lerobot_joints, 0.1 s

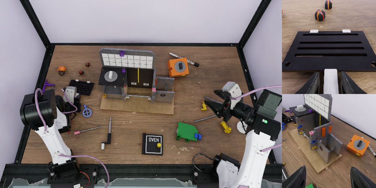R joints -28 46 51 -53 -62 -51, 224 -247 283, 68 64 -35, 71 -70 10, 52. L joints 16 114 23 63 24 11, 386 352 13, 89 -16 -43, -17 -98 2, 26. Camera -178 25 979, 51 -1 -86, 0 -100 1
{"right_j1.pos": -28.4, "right_j2.pos": 46.2, "right_j3.pos": 51.0, "right_j4.pos": -53.1, "right_j5.pos": -62.5, "right_j6.pos": -50.7, "right_grip.pos": 54, "left_j1.pos": 16.1, "left_j2.pos": 114.4, "left_j3.pos": 23.2, "left_j4.pos": 63.5, "left_j5.pos": 24.3, "left_j6.pos": 10.6, "left_grip.pos": 26}

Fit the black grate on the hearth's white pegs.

{"right_j1.pos": -28.3, "right_j2.pos": 46.2, "right_j3.pos": 49.7, "right_j4.pos": -57.4, "right_j5.pos": -62.4, "right_j6.pos": -50.5, "right_grip.pos": 54, "left_j1.pos": 16.0, "left_j2.pos": 112.5, "left_j3.pos": 23.2, "left_j4.pos": 62.1, "left_j5.pos": 24.7, "left_j6.pos": 10.7, "left_grip.pos": 0}
